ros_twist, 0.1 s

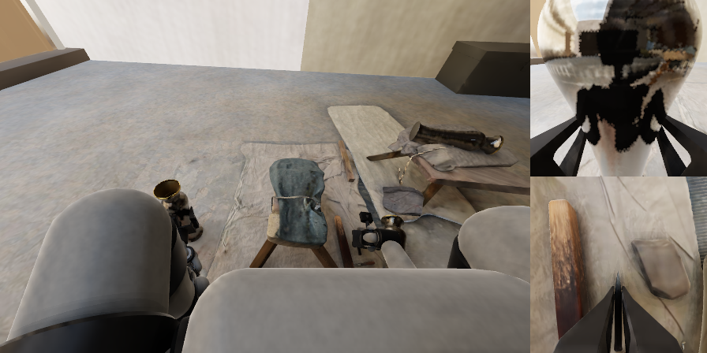R 433 -350 24, 43 -7 -90, -15 -99 0, 10. L 488 395 159, 97 24 9, 24 -97 1, 77. Base. Camera 64 60 796, 70 0 -71, 0 -100 1

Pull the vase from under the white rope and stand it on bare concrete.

right_twist: {linear: {x: 0.000, y: 0.000, z: -0.027}, angular: {x: 0.00, y: 0.00, z: 0.00}}
right_gripper: {position: 0.004}
left_twist: {linear: {x: 0.001, y: 0.016, z: -0.031}, angular: {x: 0.04, y: -0.01, z: -0.04}}
left_gripper: {position: 0.036}
cmd_vel: {linear: {x: 0.000, y: 0.000}, angular: {z: 0.00}}
